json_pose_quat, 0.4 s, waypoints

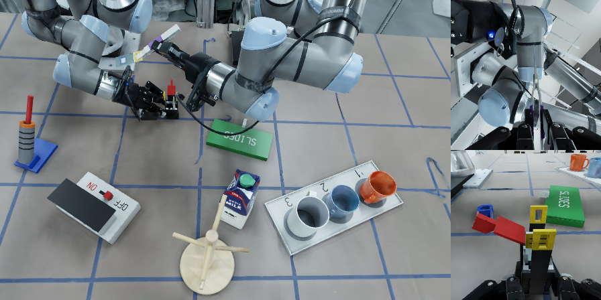R 299 -104 29, 1 87 -50, 100 -1 0, 36. L 300 -110 270, -62 -78 -10, 35 -39 85, 17. Camera 881 -1 772, -51 8 -86, 2 100 8
{"right": {"position": [0.299, -0.104, 0.029], "rotation": [0.351, -0.615, -0.610, -0.356], "gripper": 0.036}, "left": {"position": [0.300, -0.110, 0.270], "rotation": [0.551, 0.740, -0.050, -0.383], "gripper": 0.017}}

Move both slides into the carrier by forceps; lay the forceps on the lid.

{"right": {"gripper": 0.000}, "left": {"position": [0.293, -0.103, 0.271], "rotation": [0.540, 0.743, -0.054, -0.393], "gripper": 0.000}}
